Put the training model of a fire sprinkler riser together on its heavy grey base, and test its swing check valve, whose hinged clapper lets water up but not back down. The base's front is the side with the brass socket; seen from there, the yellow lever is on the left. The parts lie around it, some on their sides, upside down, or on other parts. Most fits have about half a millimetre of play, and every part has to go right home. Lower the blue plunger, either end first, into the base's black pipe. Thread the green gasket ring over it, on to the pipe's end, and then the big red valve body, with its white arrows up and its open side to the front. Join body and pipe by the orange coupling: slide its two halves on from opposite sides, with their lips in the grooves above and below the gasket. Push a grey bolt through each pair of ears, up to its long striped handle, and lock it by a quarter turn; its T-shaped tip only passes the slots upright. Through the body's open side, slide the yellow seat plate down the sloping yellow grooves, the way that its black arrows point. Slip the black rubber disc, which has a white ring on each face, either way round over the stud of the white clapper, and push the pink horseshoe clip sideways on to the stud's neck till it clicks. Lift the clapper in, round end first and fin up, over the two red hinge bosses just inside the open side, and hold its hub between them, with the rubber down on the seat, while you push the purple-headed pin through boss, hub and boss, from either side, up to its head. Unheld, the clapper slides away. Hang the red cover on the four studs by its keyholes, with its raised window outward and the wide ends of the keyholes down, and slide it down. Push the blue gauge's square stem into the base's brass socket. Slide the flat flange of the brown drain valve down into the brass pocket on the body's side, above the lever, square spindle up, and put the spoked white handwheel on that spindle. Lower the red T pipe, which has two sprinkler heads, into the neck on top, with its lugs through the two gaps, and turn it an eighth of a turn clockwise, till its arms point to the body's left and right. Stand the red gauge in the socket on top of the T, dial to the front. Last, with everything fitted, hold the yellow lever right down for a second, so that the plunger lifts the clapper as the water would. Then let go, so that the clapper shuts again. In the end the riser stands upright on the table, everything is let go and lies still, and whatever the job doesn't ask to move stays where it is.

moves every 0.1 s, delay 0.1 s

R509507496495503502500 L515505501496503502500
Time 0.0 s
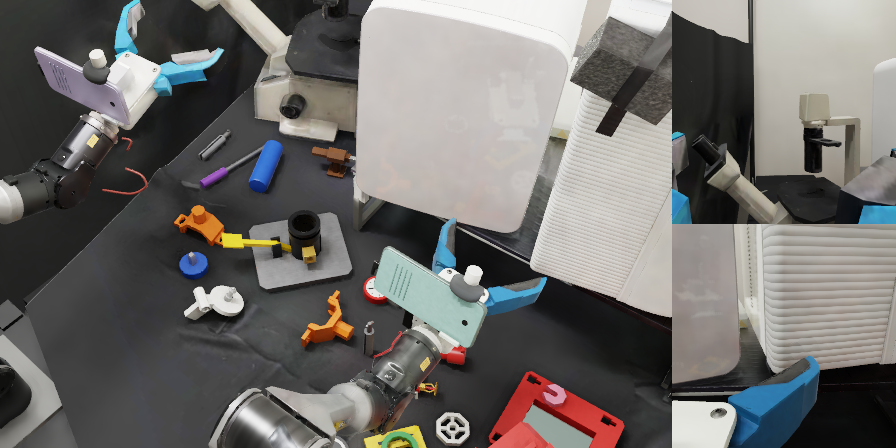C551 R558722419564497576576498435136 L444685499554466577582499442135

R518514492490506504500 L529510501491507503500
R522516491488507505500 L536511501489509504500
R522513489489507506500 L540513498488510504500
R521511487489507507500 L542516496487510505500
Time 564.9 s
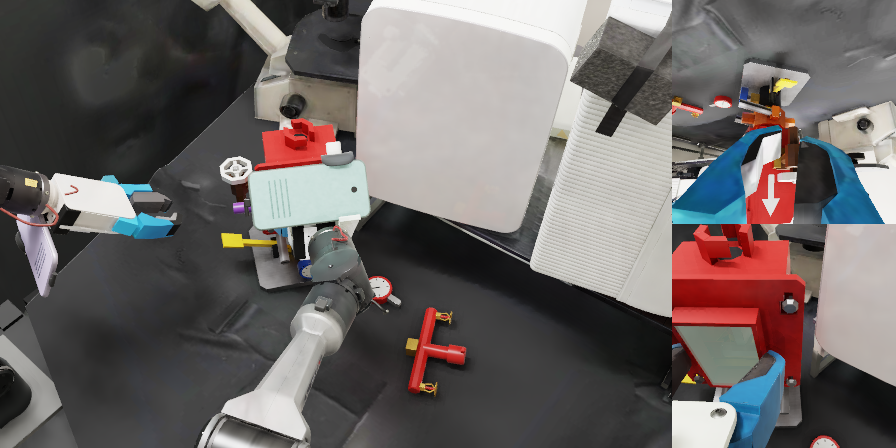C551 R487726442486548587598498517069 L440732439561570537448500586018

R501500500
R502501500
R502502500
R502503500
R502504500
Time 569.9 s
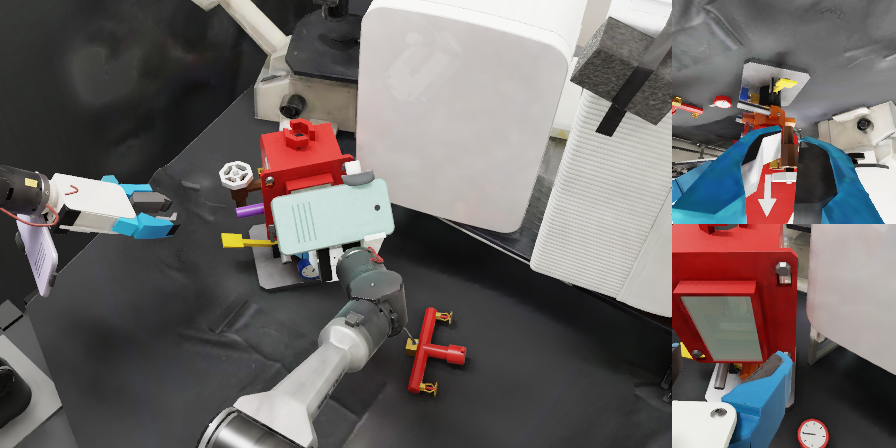C551 R494730432480548585597500523084 L440732439561570537448500586018

R508504476497511511500
R511507476496514513500
R516509475494518516494
R519511476494520516494
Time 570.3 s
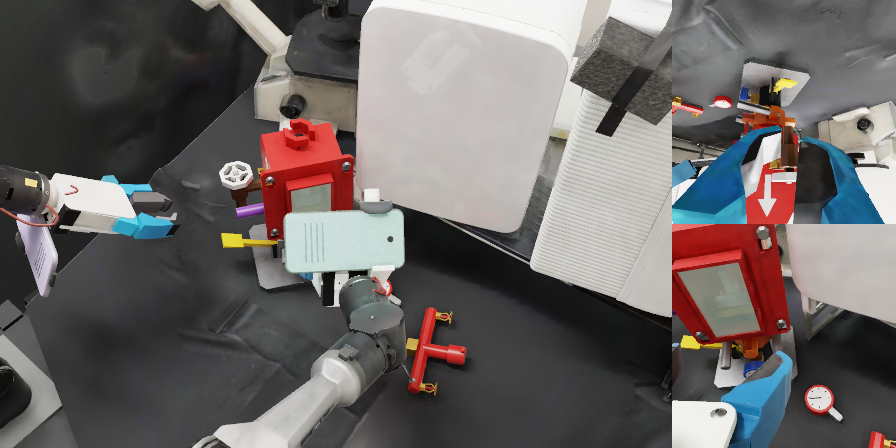C551 R497731424486549586599513509081 L440732439561570537448500586018

R521513477493521516490
R523515478493521515493
R524515480493522515491
R524515481493522515493
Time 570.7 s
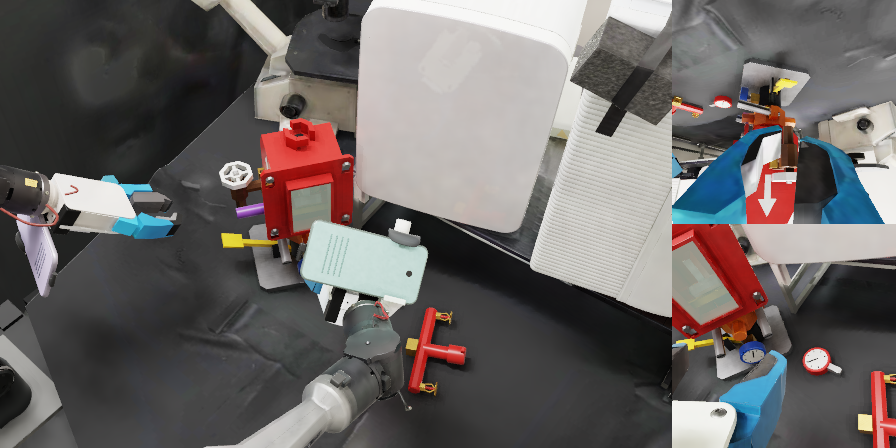C551 R502735416495554584595530486069 L440732439561570537448500586018

R524516481494522515491
R525516482494521515494
R525517483493521514492
R525516483493522514494
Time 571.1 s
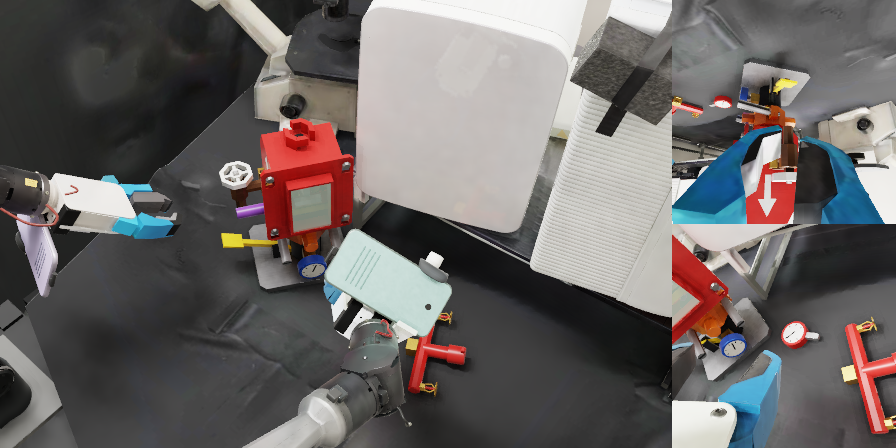C551 R508739411504559581585541466060 L440732439561570537448500586018

R524517483493522514491
R525517484494522515493
R525518485494522515491
R524519486494522515494
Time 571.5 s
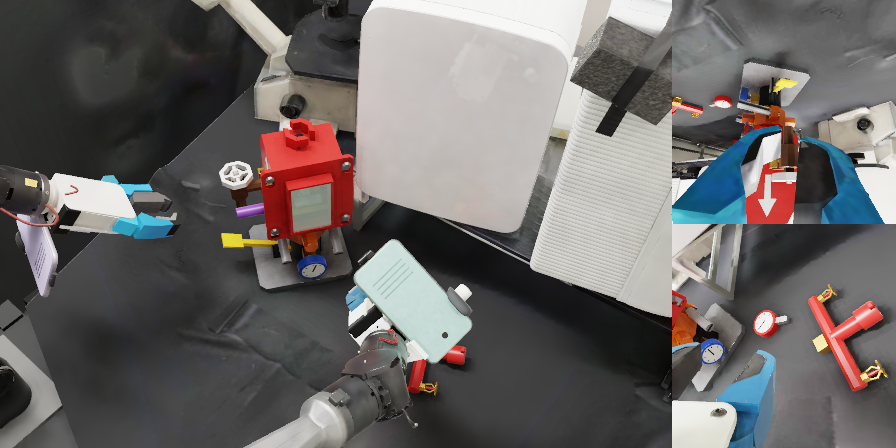C551 R515744406511566575567550446048 L440732439561570537448500586018

R524521487493522515491
R526521489493522515494
R527520491493522515493
R528519492494522514495
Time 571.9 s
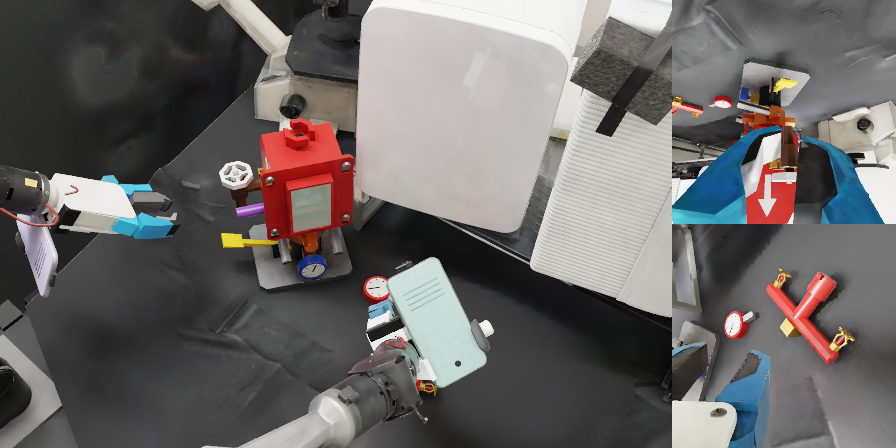C551 R522751402516575565540555427036 L440732439561570537448500586018

R527520493494522514500
R526520494494521514500
R526521497494521514500
R524521499495520513500
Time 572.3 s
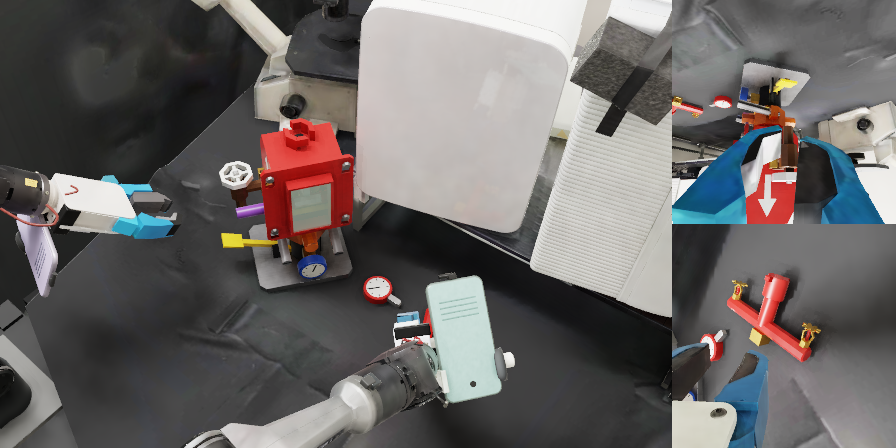C551 R530757400518581555514554417034 L440732439561570537448500586018

R517517499496515510500
R513515502497511508500
R511513504497508506500
R510512505498507505500
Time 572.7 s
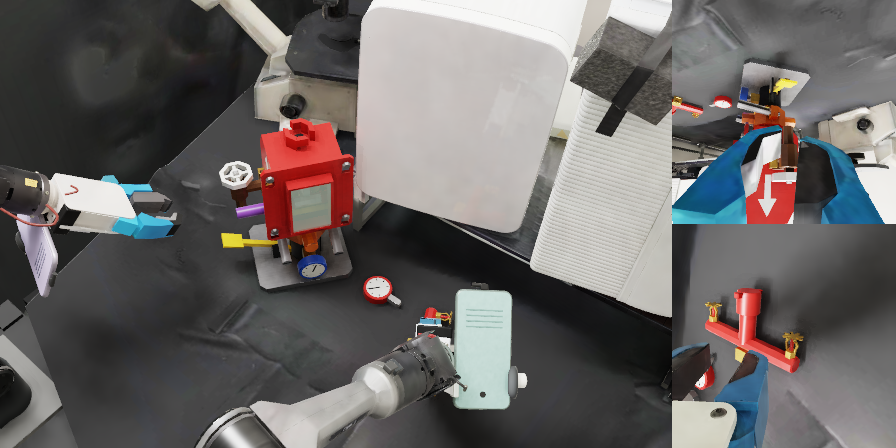C551 R534762400517585550497551414034 L440732439561570537448500586018

R507511504498506505500
R506510504498505504500
R506509504498505503500
R505509504498505503500
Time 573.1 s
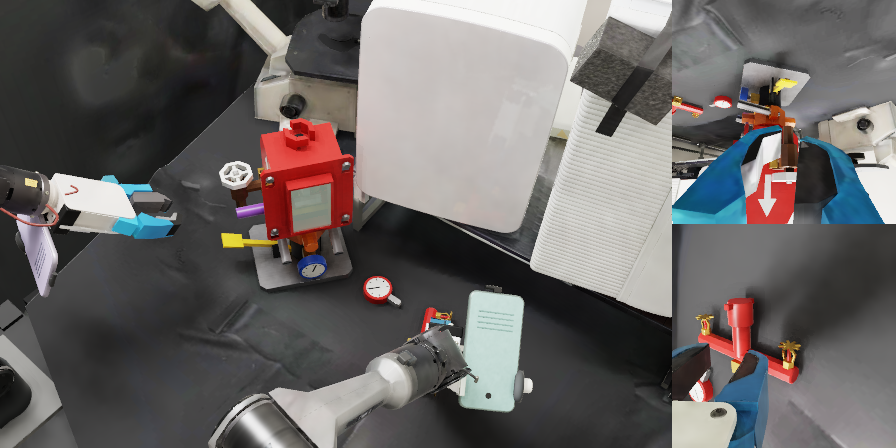C551 R537765401516587547490549414034 L440732439561570537448500586018

R505509505499505503500
R504506504499503502500
R503504503
R502502502
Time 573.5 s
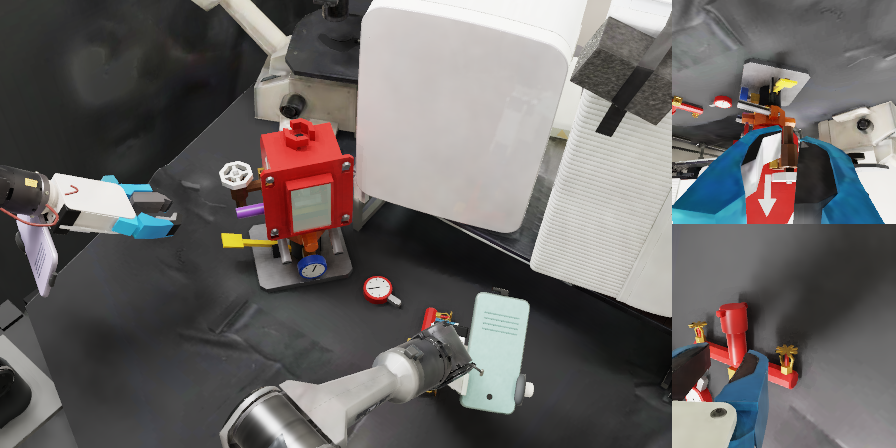C551 R538767401515588546485548413034 L440732439561570537448500586018

R501502502
R501502502
R501502502
R501501501
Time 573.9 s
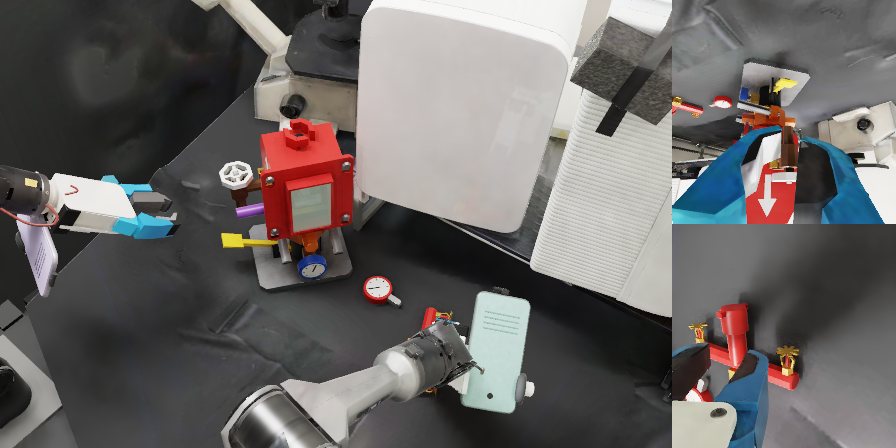C551 R538767402515588545484547413034 L440732439561570537448500586018

hold
hold
hold
hold
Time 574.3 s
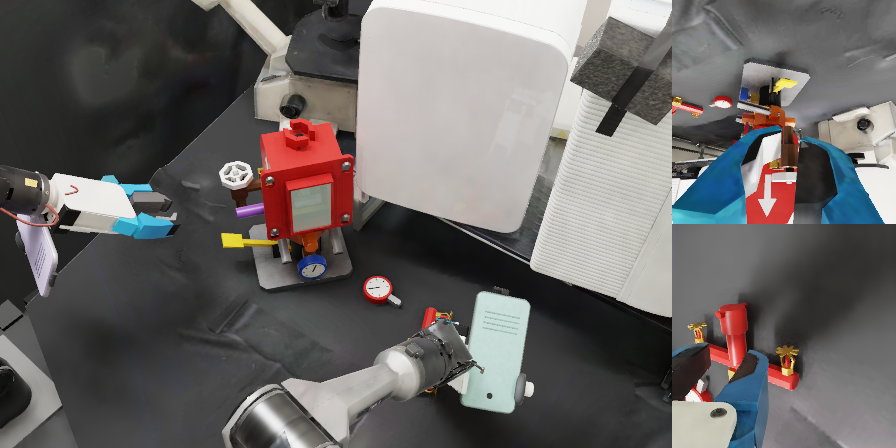C551 R538767402515588545484547413034 L440732439561570537448500586018

hold
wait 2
R501507504
R501513508
R501512508
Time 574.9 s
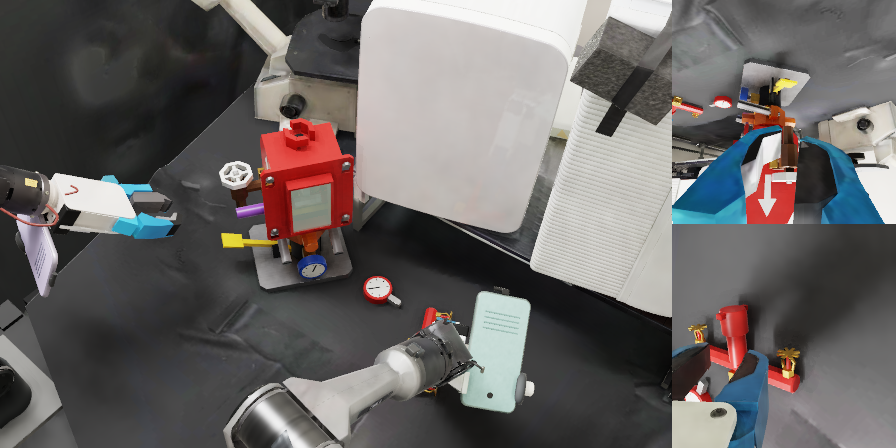C551 R539768402516588545484547413034 L440732439561570537448500586018

R500511507
R500510506
R499510506
R499509506501500502500
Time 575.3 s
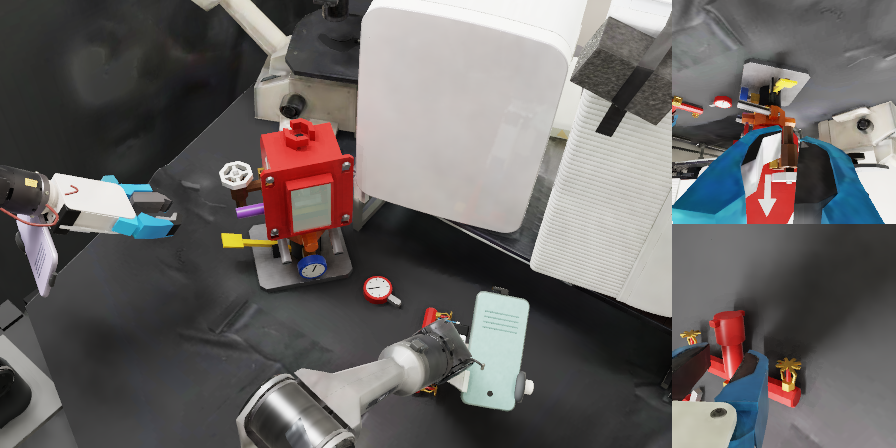C551 R540772405516588545485547413034 L440732439561570537448500586018

R498507505
R498507504
R500506504
R500506504
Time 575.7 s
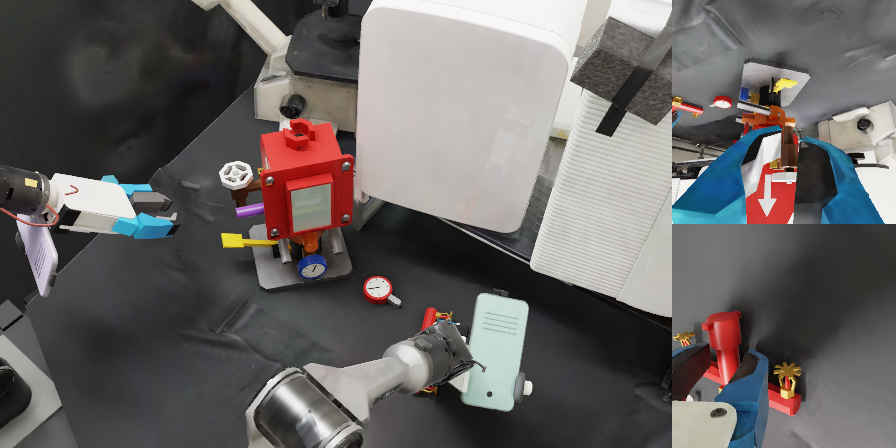C551 R540775406515588545484547413034 L440732439561570537448500586018

R499504503
R498502502
R497502501
R497502500
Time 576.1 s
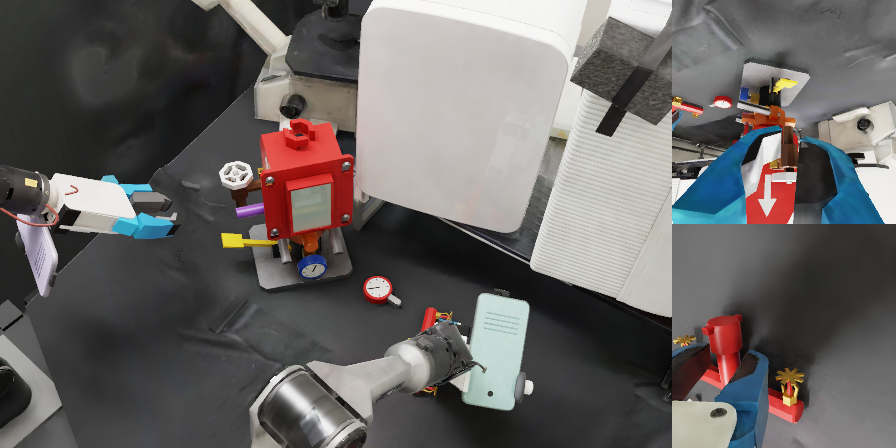C551 R540775407516588545484548413034 L440732439561570537448500586018

R497503500
R497502500
R497502500
R497502499
R498502499
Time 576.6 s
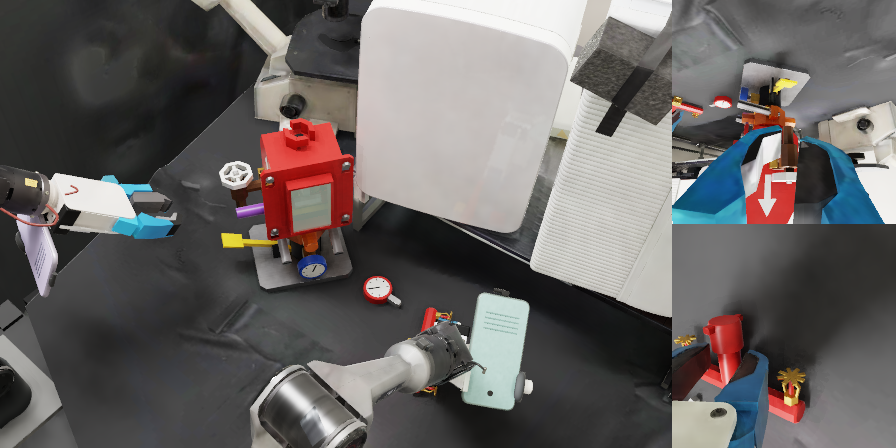C551 R540775407515588546484548414034 L440732439561570537448500586018

R498502499
R498502499
R498502499
R498502499
R499502499
R499502499
R499502499
R499502499
R499502499
R499502499
R499501499
hold
R499501499
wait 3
R498501499500500500493
R498501500500500500493
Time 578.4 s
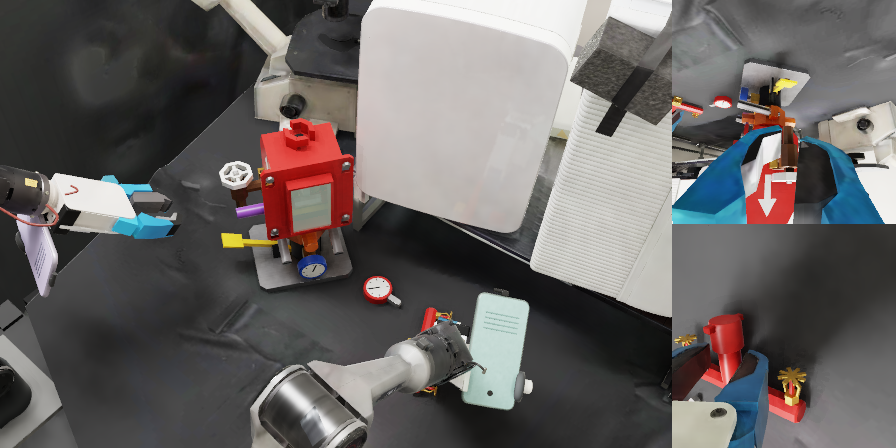C551 R540776407515588546484548414031 L440732439561570537448500586018

R499500500500500500470
R499499500500500500472
R499498501501500500481
R499498501501500500481
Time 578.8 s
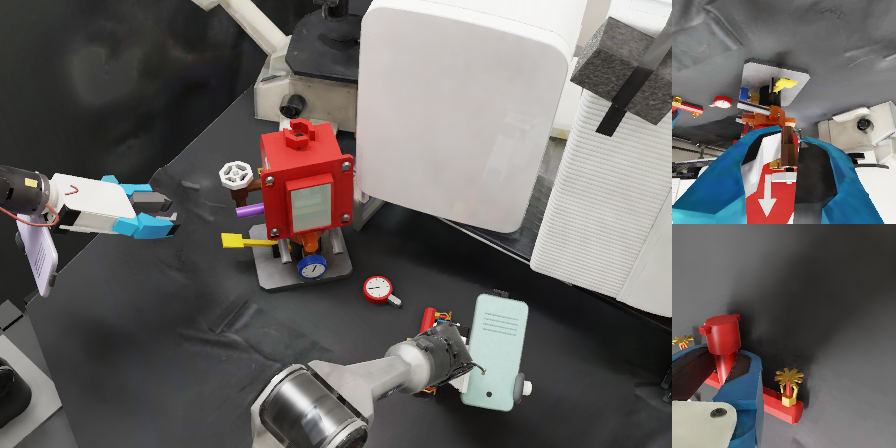C551 R540776407515588546484548414020 L440732439561570537448500586018

R499498500500500500481
R497482496500498498490
R495465493499494497490
R485447494499488493490
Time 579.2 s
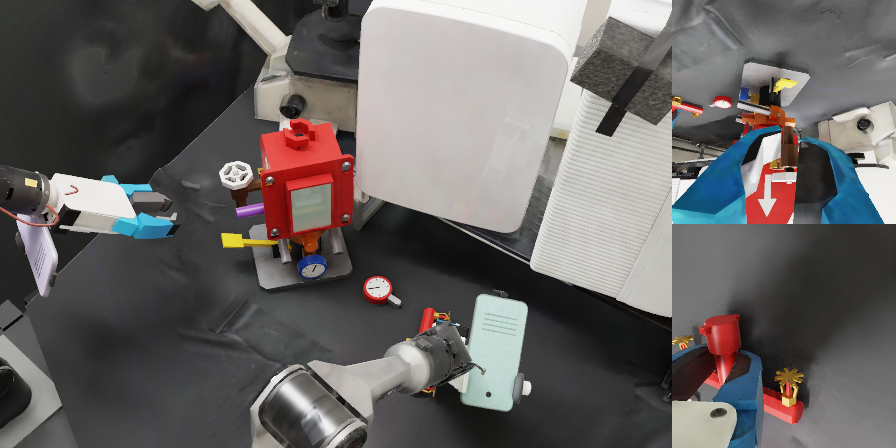C551 R537775405512589544485545412020 L440732439561570537448500586018

R481431501500484488490
R491442507500468478490
R501460507497454471490
R507476505495442465490
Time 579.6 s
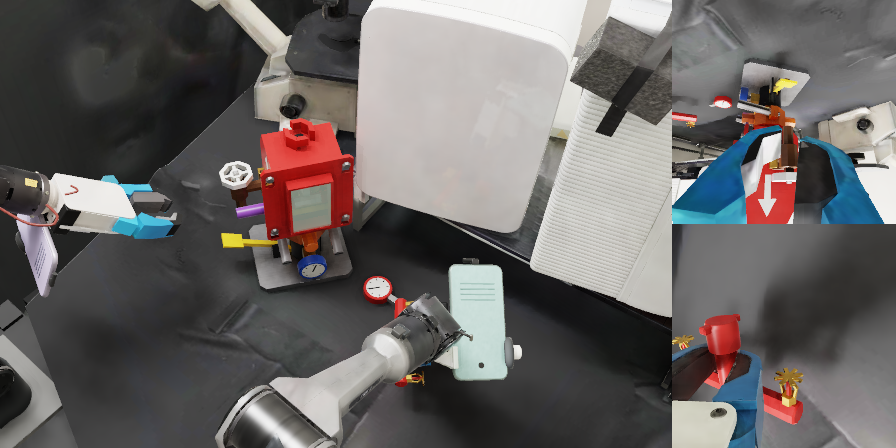C551 R530763405511589543513542410020 L440732439561570537448500586018

R509483504494439463490
R510486505494438463490
R509487505493438463490
R509487505493437463490
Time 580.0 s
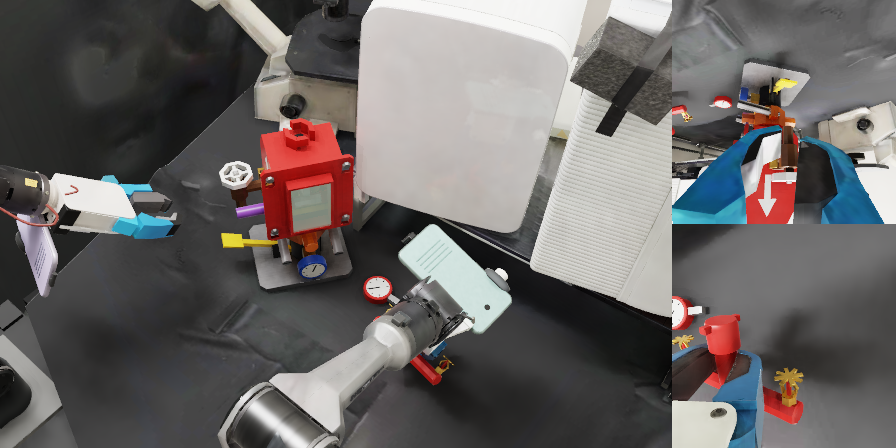C551 R530761405511589544578519441020 L440732439561570537448500586018

R510486505493437463490
R510486505493437463490
R510486506493437463490
R511486506494437463490
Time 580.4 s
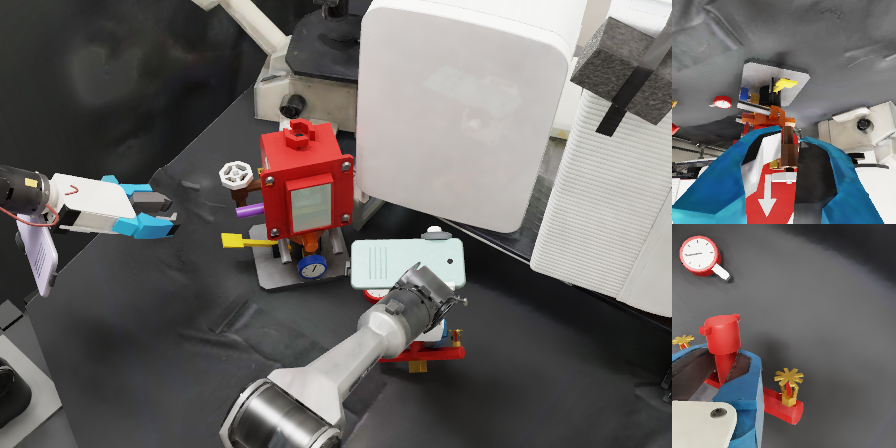C551 R529761404511590542598485508020 L440732439561570537448500586018

R511485506494437463490
R511485506494436462490
R510484505494436462490
R511482506495436462490
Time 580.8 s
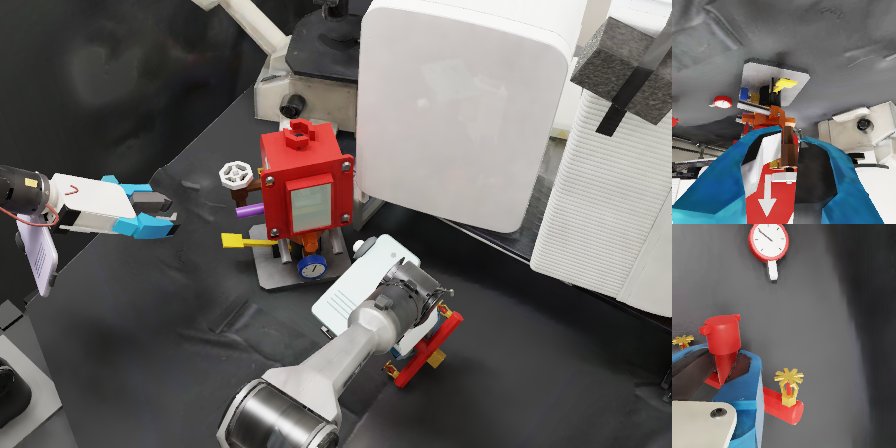C551 R529763404509591541559462571020 L440732439561570537448500586018

R513480508496436462490
R503465516503453466490
R493450524511468470490
R486438529518480475490
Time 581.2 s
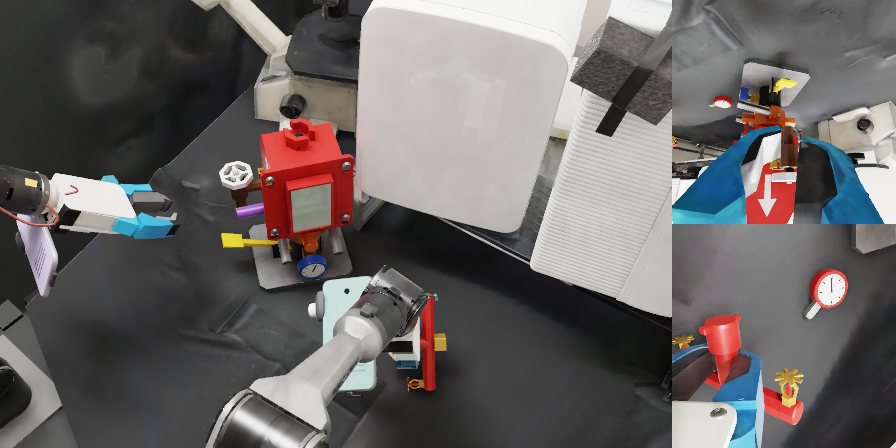C551 R527762403511591541491460591020 L440732439561570537448500586018

R483432530521484478490
R482432528523485479490
R481432526523486480490
R480431524524486481490
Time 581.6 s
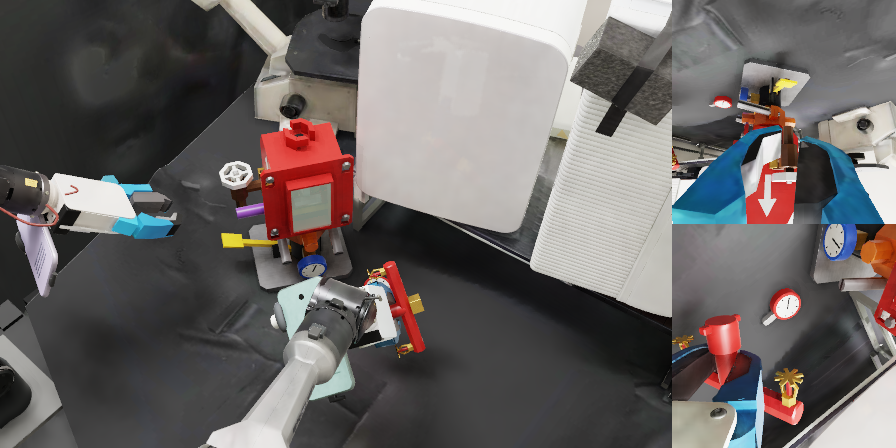C551 R518749409518581556465452580020 L440732439561570537448500586018

R479430522525487482490
R478429521526487483490
R477428520527486483490
R476428518527486483490
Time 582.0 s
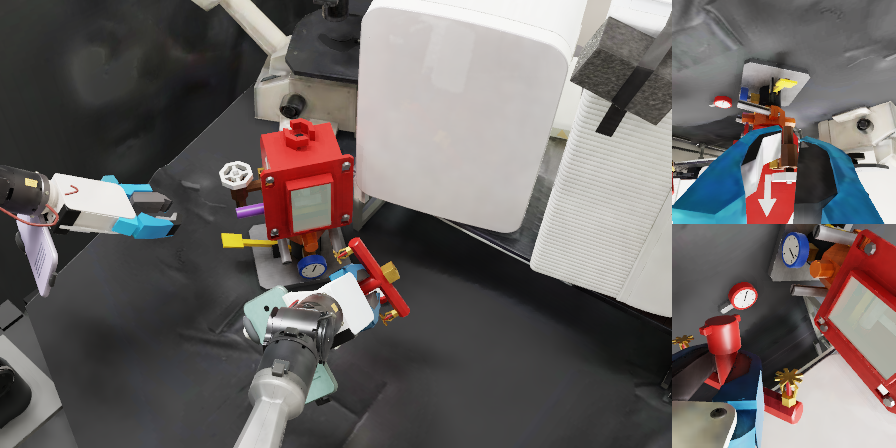C551 R508736413519565574445445563020 L440732439561570537448500586018

R475427517528485483490
R474427517528485485490
R472427517528485485490
R470427517528484484490
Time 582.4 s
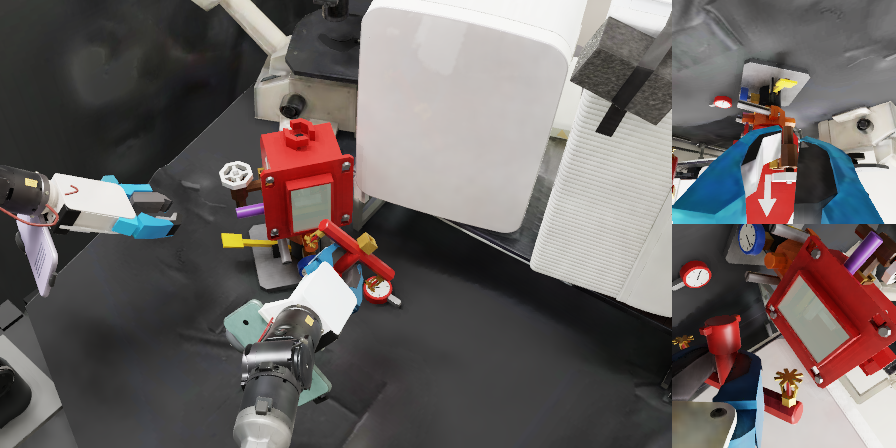C551 R502726416516549586431444546020 L440732439561570537448500586018

R469427517528483483490
R467428517528483484490
R466428518527482484490
R465429520526480483490
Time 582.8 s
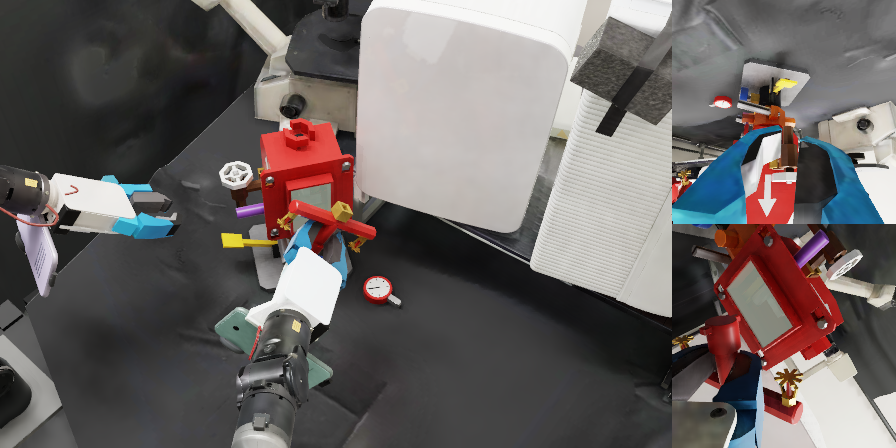C551 R494715422508530595418448523020 L440732439561570537448500586018

R463433522525479484490
R464439524522478484490
R465439526521478484490
R472438529521479484490
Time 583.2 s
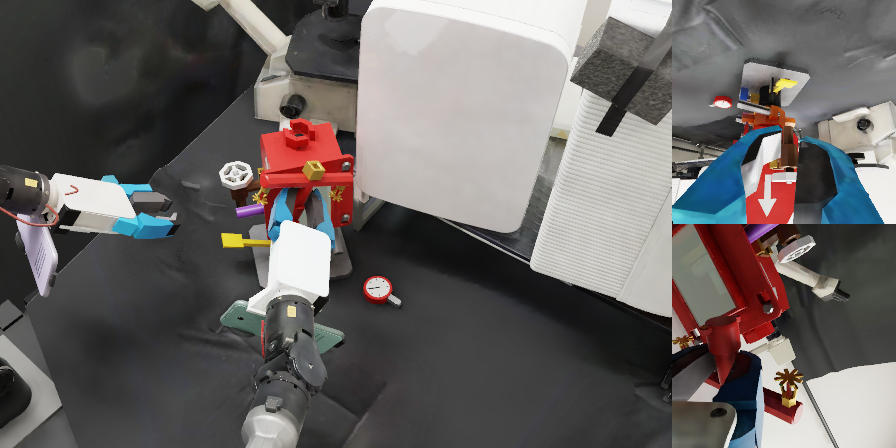C551 R486704431492513599409459498020 L440732439561570537448500586018

R474440531521478484490
R482447533521479483490
R487453532520480483490
R490461520516485486490
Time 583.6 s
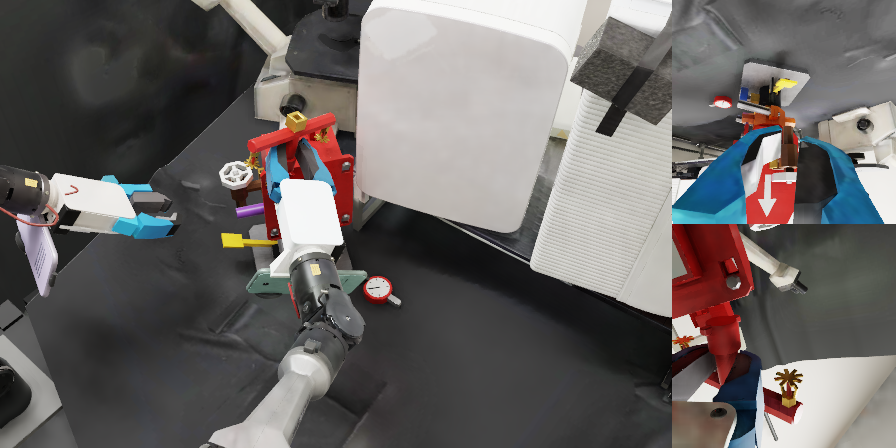C551 R483695445472502596407474474020 L440732439561570537448500586018

R493469515514487488490
R496473513513488489490
R497475512512489490490
R498477509511490491490
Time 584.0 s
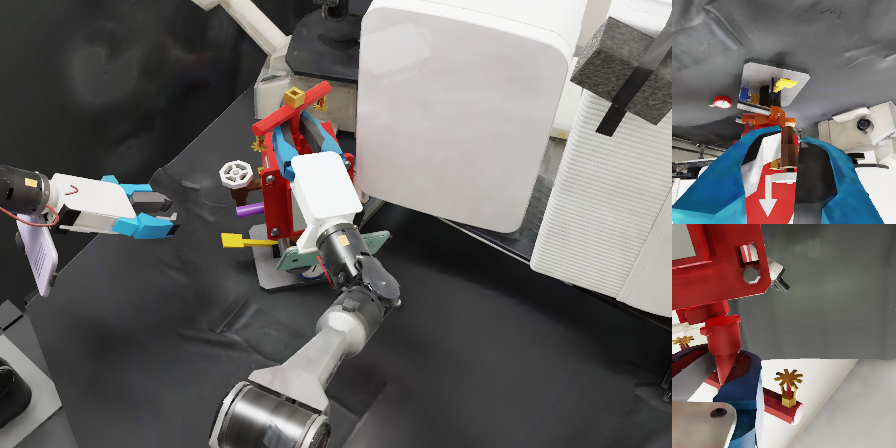C551 R482693453460498591409486460020 L440732439561570537448500586018

R502480506509494493490
R501481503509495494490
R499482501508495495490
R499483501508495495490
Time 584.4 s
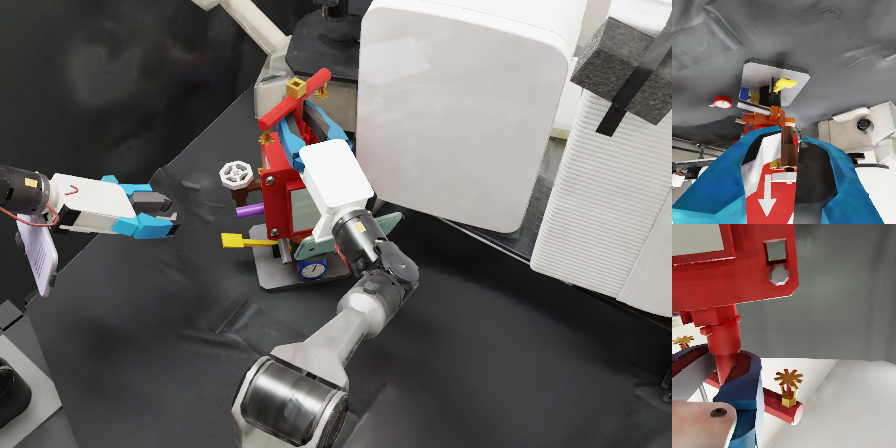C551 R484693458454497589411492454020 L440732439561570537448500586018

R500484500507496495490
R501485500507496494490
R501487501506496494490
R501487499506497495490
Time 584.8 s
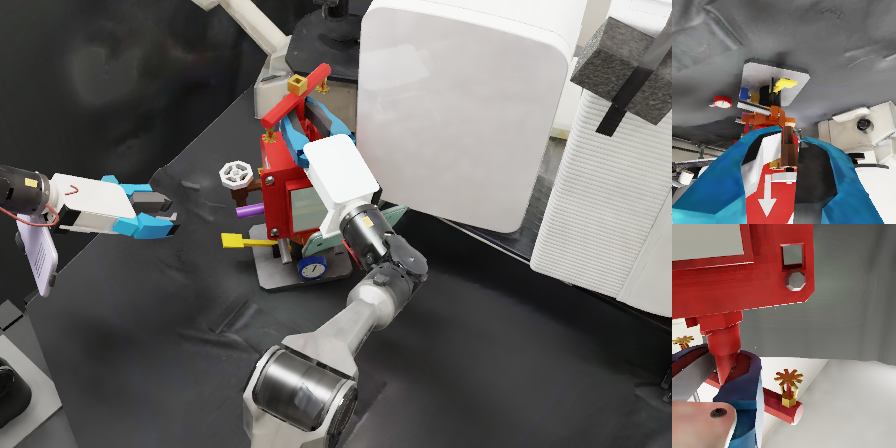C551 R484693460451496587413495451020 L440732439561570537448500586018

R500486497505498496490
R499482495506498497490
R499480496506498497490
R499480496506499497490
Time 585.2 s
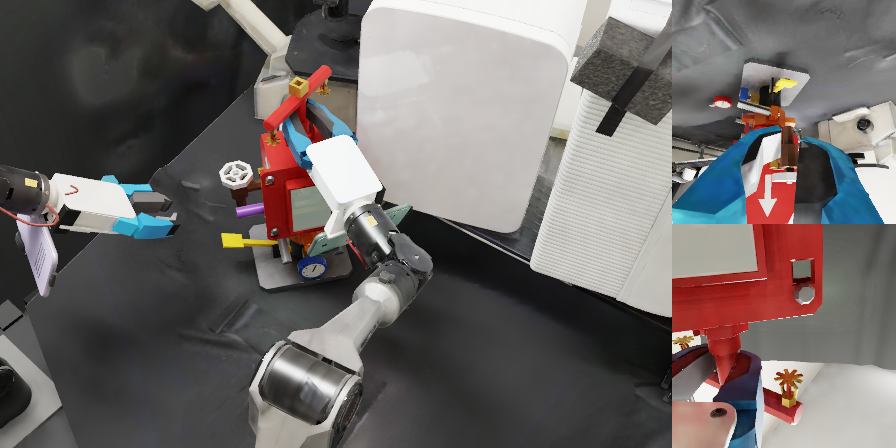C551 R485695460450497587414496450020 L440732439561570537448500586018

R499480496506499497490
R499481496506499498490
R499483496505499499490
R499486497504499499490
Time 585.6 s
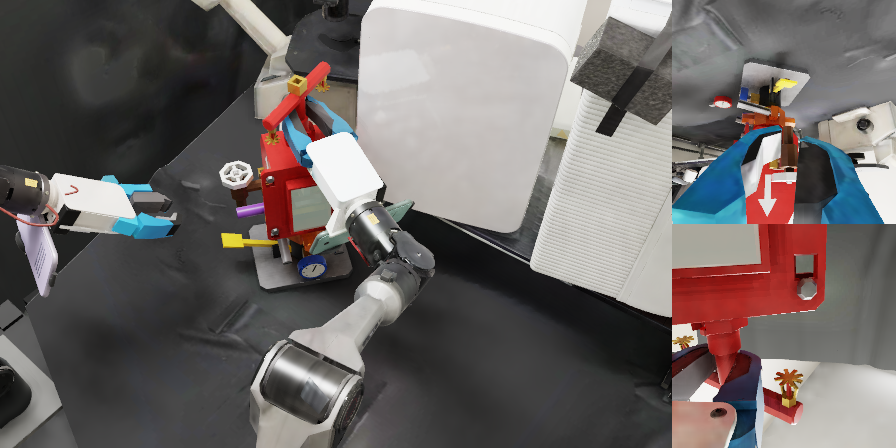C551 R485693460449496586414500449020 L440732439561570537448500586018

R500492497
R499495498
R499497498
R499498499
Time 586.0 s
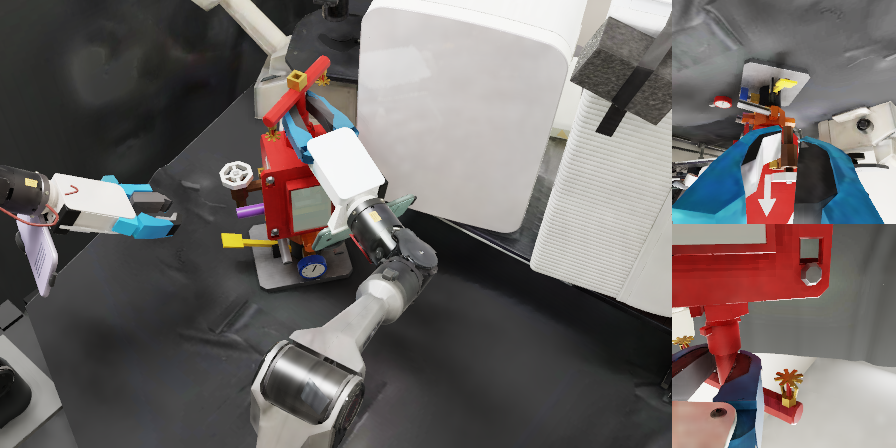C551 R485691460449494586414501449020 L440732439561570537448500586018

hold
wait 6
R500504500
R500506500
R500506500
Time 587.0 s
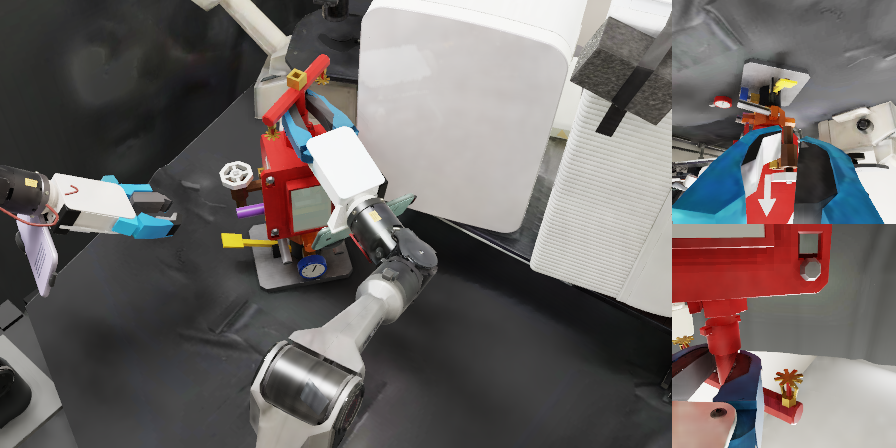C551 R485690459448494585414501448020 L440732439561570537448500586018

R500506501
R501505501
R501505501
R500505501
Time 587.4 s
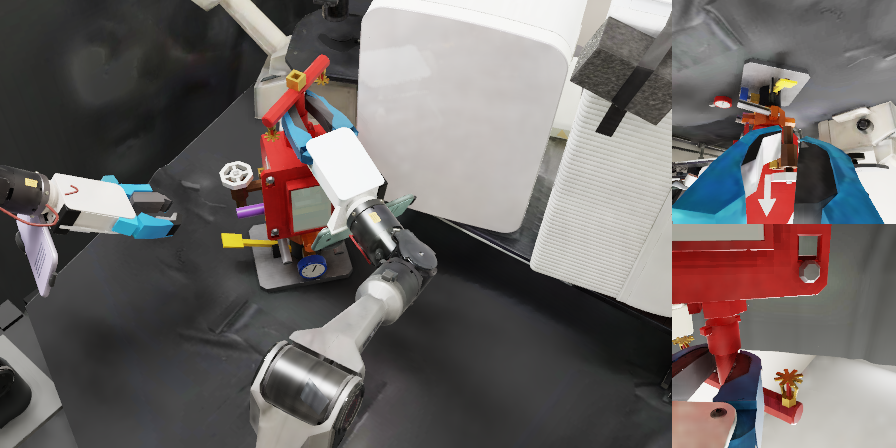C551 R484691459448493585414502448020 L440732439561570537448500586018

R500505501
R501505501
R501504501
R501503501
R501503501
R500502501
R501502501
hold
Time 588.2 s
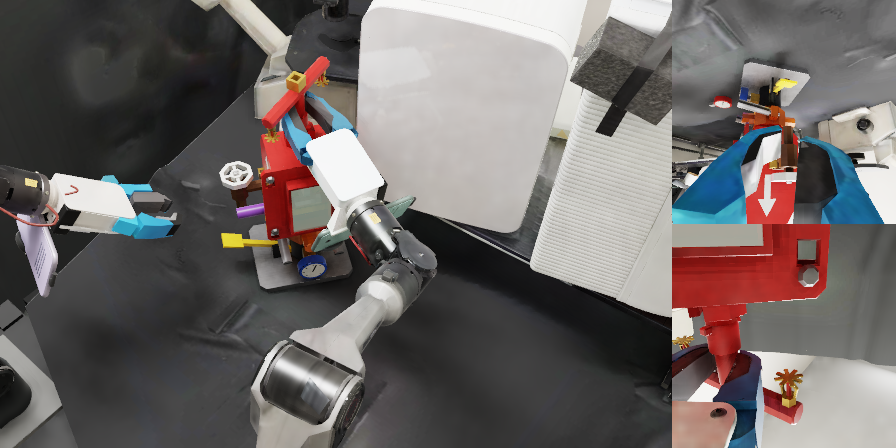C551 R484691459448494585414501448020 L440732439561570537448500586018

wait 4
R500501500
R500503501
R500504500
R500505500
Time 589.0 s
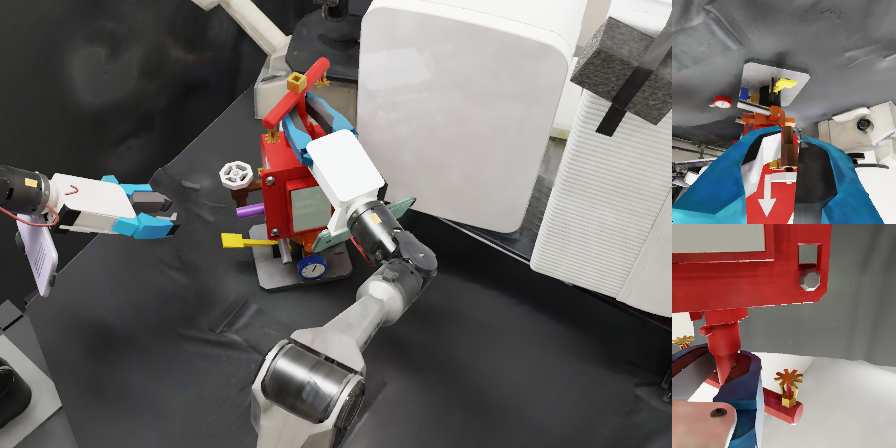C551 R485692460448494585414501448020 L440732439561570537448500586018

R500505500
R500504500
R500504500
R500505500
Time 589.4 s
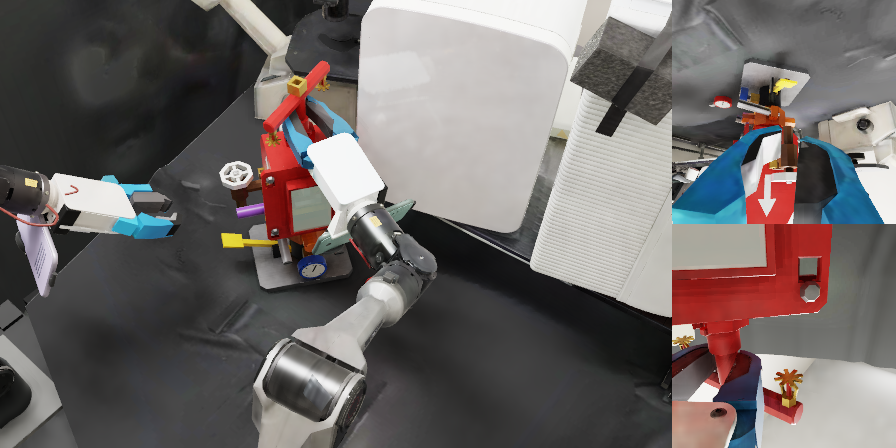C551 R485694460448494585414501448020 L440732439561570537448500586018

R500506500
R500507500
R500508500
R500508500
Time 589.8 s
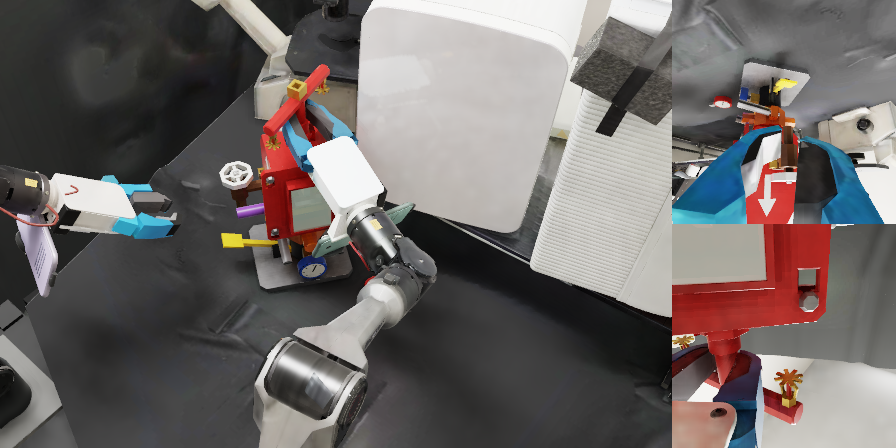C551 R485696459448494585414501448020 L440732439561570537448500586018

R500507500
R500506500
R500506500
R500505500
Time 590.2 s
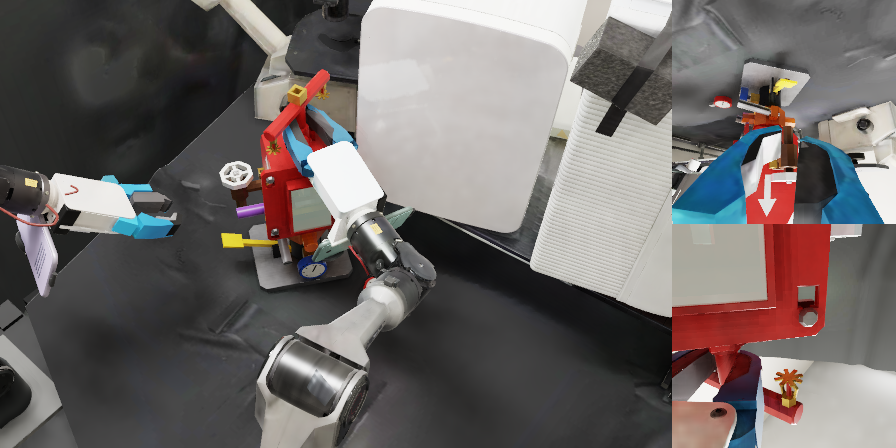C551 R485698459448494585414501448020 L440732439561570537448500586018

R500505500
R500505500
R500505500
R500504500
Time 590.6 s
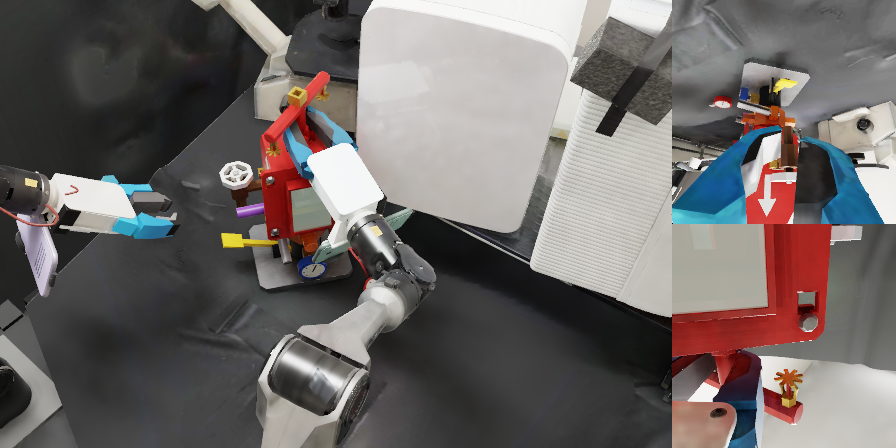C551 R485698459448493585414501448020 L440732439561570537448500586018

R500504501
R500505501
R500504500
R500504500
R500504501
R500504501
R500504501
R500503500
R500503500
R500503501
R500503501
R500503500
R500502500
R500502500
R500502500
R500502500
R500502500
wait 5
R500500500
hold
hold
hold
R500499500500503500490
R500499500500506500490
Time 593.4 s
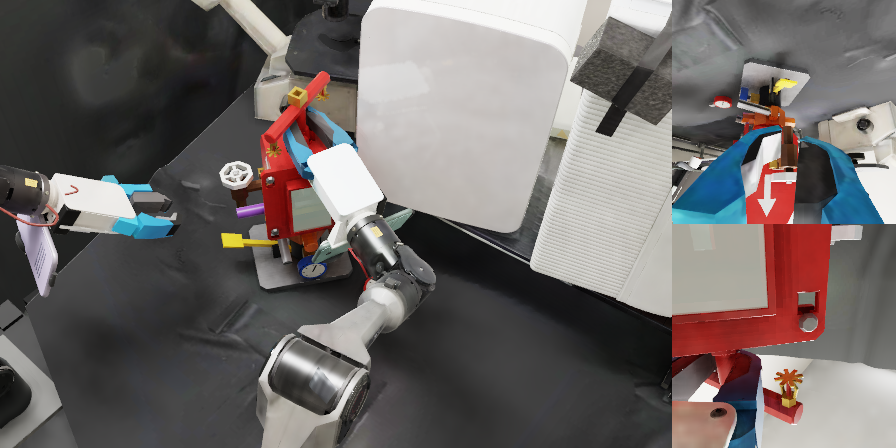C551 R485698459449493585414501449020 L440732439561570537448500586018

R501499501500512500490
R503499503500516500490
R504499503500520500490
R504499502500523500490
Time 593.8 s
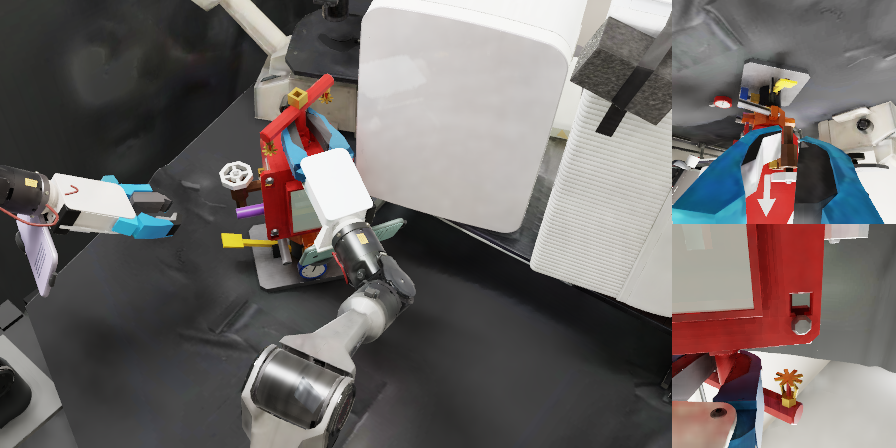C551 R485698459460492591409501460020 L440732439561570537448500586018

R505499502500525500490
R506499502500525501490
R506499501500525501490
R506499500500525501490
